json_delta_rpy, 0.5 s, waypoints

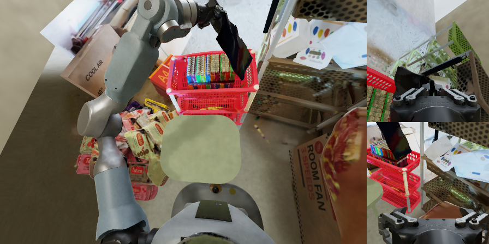R 297 -574 864, 71 38 -59, 49 -87 3, 104. L 730 -35 953, 65 -57 -50, 0 -66 75, 9. Camera 163 -2 1330, 36 20 -91, 7 -98 -19

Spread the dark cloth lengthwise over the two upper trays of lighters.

{"left": {"position": {"x": -0.9, "y": 27.3, "z": -12.2}, "rotation": {"roll": 2.6, "pitch": 0.4, "yaw": -0.4}, "grip": 0.00}}
